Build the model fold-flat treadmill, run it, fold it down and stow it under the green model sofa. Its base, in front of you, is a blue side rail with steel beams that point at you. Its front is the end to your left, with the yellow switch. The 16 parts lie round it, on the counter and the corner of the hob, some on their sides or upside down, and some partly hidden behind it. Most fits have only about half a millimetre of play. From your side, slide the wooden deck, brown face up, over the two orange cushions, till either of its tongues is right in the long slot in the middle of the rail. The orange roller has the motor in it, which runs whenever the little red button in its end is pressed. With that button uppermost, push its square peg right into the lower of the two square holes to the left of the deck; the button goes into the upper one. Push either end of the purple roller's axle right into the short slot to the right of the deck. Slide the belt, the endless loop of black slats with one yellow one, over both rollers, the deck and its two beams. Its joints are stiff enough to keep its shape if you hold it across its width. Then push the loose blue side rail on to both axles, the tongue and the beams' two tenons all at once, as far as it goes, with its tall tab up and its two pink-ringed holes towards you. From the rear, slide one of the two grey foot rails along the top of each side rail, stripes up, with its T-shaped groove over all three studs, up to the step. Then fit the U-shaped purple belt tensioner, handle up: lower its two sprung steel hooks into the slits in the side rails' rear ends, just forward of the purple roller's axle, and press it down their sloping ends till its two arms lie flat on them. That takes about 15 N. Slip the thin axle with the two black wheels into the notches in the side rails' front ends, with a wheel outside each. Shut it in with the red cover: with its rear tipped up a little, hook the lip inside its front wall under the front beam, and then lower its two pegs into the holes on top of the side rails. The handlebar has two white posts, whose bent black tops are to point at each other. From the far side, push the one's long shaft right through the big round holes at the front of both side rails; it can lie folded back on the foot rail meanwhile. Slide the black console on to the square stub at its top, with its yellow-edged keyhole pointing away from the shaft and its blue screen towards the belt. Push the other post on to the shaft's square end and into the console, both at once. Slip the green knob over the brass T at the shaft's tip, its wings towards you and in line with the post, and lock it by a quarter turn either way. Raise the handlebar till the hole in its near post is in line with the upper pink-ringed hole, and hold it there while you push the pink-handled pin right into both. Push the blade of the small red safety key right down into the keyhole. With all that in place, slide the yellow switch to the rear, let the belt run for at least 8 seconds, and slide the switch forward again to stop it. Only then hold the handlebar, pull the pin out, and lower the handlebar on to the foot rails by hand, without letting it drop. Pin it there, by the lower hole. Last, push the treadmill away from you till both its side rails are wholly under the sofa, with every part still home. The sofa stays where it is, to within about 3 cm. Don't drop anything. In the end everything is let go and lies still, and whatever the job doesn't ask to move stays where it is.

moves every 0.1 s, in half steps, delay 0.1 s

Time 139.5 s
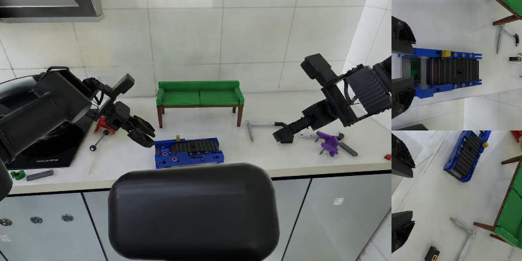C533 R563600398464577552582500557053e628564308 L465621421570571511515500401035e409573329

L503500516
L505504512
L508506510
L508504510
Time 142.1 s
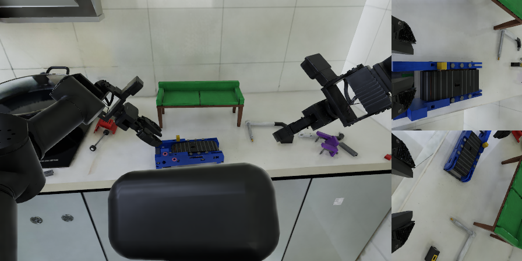C533 R563600398464577552582500557053e628564308 L471627427570571511515500401035e420577335

L518518499
L514514501
L510510500
L510510500
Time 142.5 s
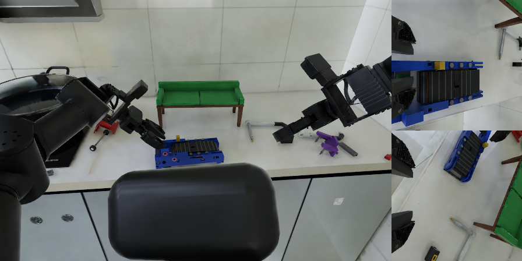C533 R563600398464577552582500557053e628564308 L474629427570571510515500401035e421578335

L510510502
L512512501
L508508500
L504504500500500502464
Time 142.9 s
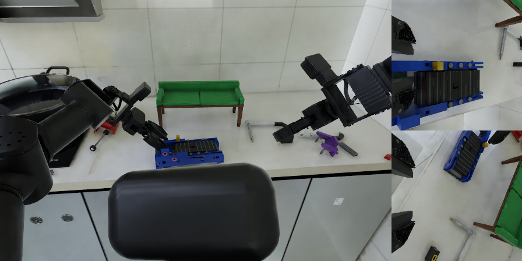C533 R563600398464577552582500557053e628564308 L476631427570571511515500401035e422578336

L504502500500500502464
L500502500500500500474
L500500500500500500485
L500500500500500500485
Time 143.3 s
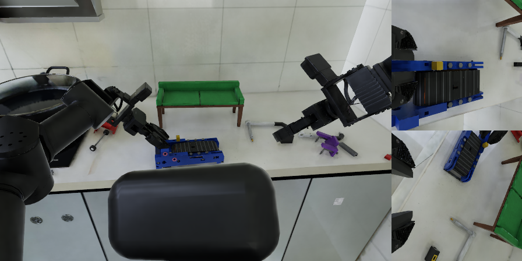C533 R563600398464577552582500557053e628564308 L476631427570571511515500401016e423579336

L500500500500500500484
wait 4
L518502495500504500490
L536502492500508500490
L534500492500508500490
L534500492500510500490
L528502493500508500490
L530502491500508500490
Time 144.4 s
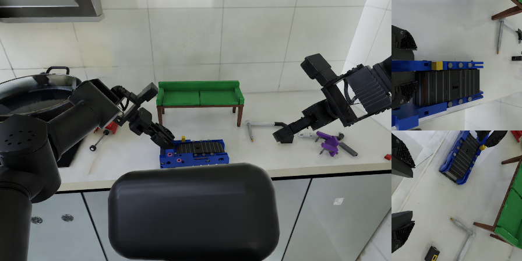C533 R563600398464577552582500557053e628564308 L482631426570571508510500401016e426579337

L526502491500506500490
L522502493
L520502495500504500490
L522502493500506500490
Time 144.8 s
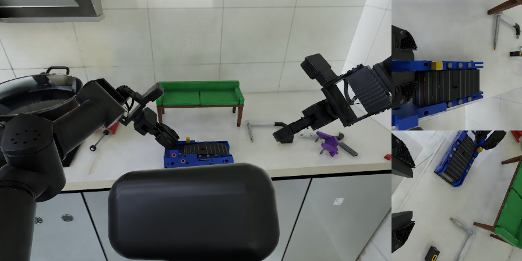C533 R563600398464577552582500557053e628564308 L486631425570571506508501400016e428579338

L522502493500506500490
L518502495
L512502497
L508502496
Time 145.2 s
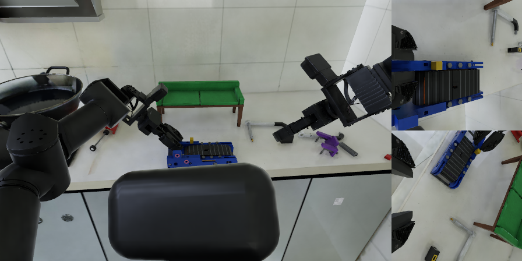C533 R563600398464577552582500557053e628564308 L489631425570571504505501400016e430579338

L504502498
L504502498
L504502498
L504502498
L504502498
L504502498
L504502498
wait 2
R528482497498504500500
R558464493494510498500
R574470502496512498495
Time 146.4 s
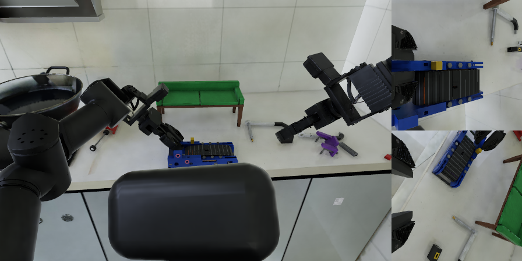C533 R569597396466579551584500555053e628564308 L489631425570571504505501400016e430579338

R574486512498510500495
R570500507496508500500
R568506509496508500495
R568510511496508500500
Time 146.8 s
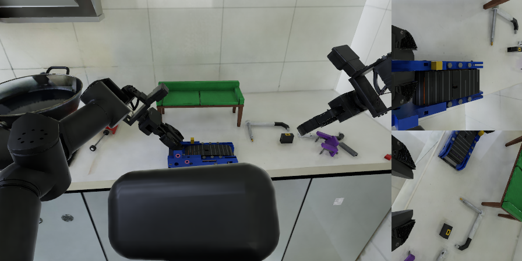C533 R583596399470580552587500549049e629564306 L489631425570571504505501400016e430579338

R568514509496506500500
R566516509496506500495
R566518511496506498500
R562520511496506498500
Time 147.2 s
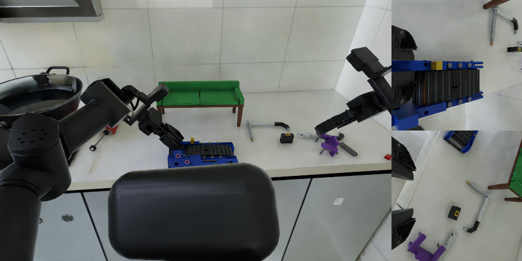C533 R598598401474581552589500545044e630565304 L489631425570571504505501400016e430579338

R562526511496506500500
R565526513496506500500
R563528513496506500500
R561528515496504500494
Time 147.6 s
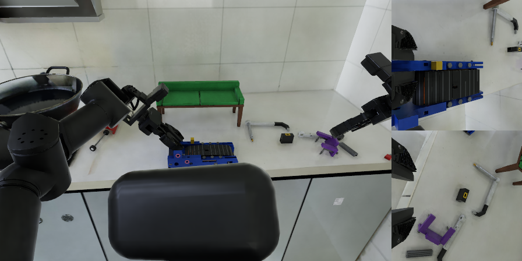C533 R611603404476583551591500542043e631566303 L489631425570571504505501400016e430579338

R565530515496506500494
R563530515496506500495
R563532517496506500500
R563536517496508500500
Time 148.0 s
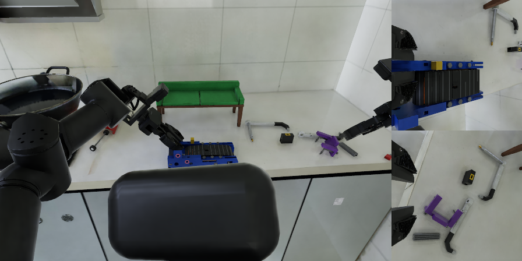C533 R624608408478584550592500539037e630567304 L489631425570571504505501400016e430579338

R561536517496508498500
R561538519494506498500
R559542521494506500500
R557544519496508500500
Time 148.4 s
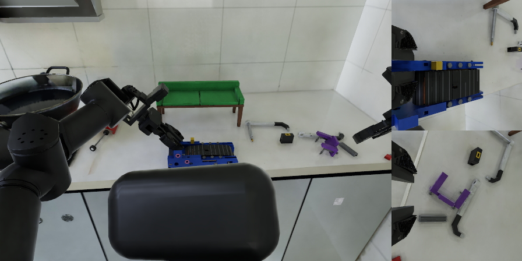C533 R635615412481585549594500535037e629568307 L489631425570571504505501400016e430579338

R551542516496510498500
R539538516496508498500
R529532515496504500500
R525526511496504500500
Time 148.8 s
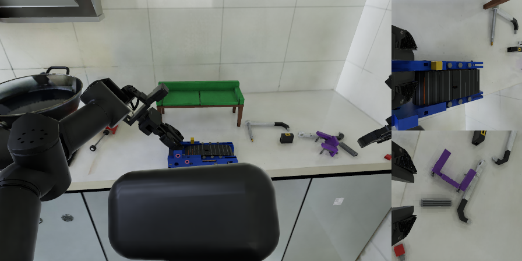C533 R644622416484586548595500531037e627569311 L489631425570571504505501400016e430579338

R520522509
R512520507
R508518506
R504516506
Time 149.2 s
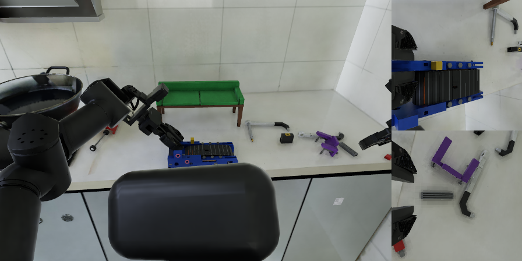C533 R646625417485587548595500530037e625569314 L489631425570571504505501400016e430579338

R504514506498502500500
R506514504
R504514506
R504512504
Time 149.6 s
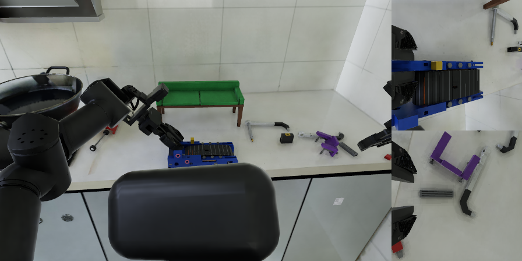C533 R647627419485587547596500529037e624569316 L489631425570571504505501400016e430579338

R502508502
R502504500
hold
hold
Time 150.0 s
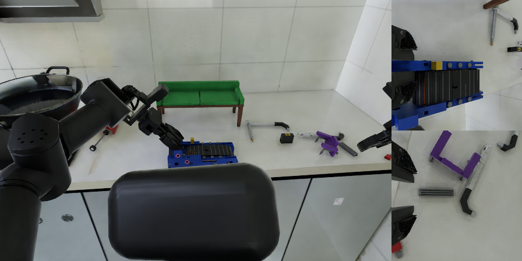C533 R647628419485587547596500529037e624570317 L489631425570571504505501400016e430579338

R494520508
R487534515
R487532513
R493524512
R498520510
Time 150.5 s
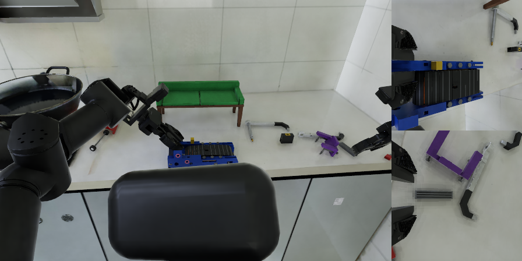C533 R645634421485587547596500529037e623571319 L489631425570571504505501400016e430579338

R496518510
R498514510
R498510508
R498510506
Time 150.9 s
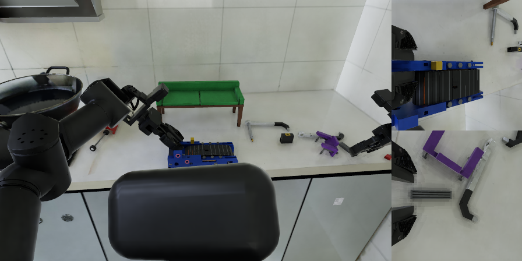C533 R644637423485587547596500529037e622573320 L489631425570571504505501400016e430579338

R498510506
R498510508
R498510508
R500506504
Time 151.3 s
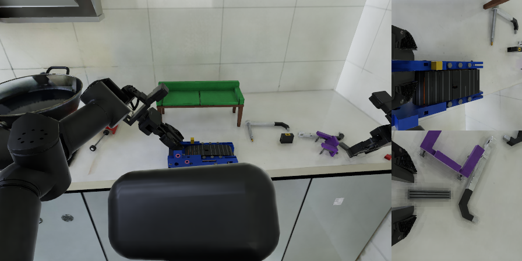C533 R644639424485587547596500529037e621573321 L489631425570571504505501400016e430579338

hold
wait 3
R498498500
R498498500502500500500
R498498500502500500463
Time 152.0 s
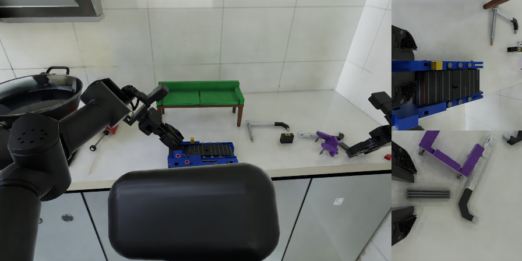C533 R644639425486587547596500529037e621573322 L489631425570571504505501400016e430579338

R500500500500500500463
R498500500500500500473
R498500500500500500486
R500500500500500500486
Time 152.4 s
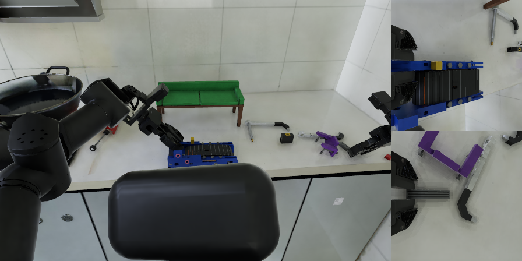C533 R644639425486587548596500529016e621573321 L489631425570571504505501400016e430579338

R500500500500500500486
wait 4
R498472500
R498442500
R484414503500486500490
R470408503500474500490
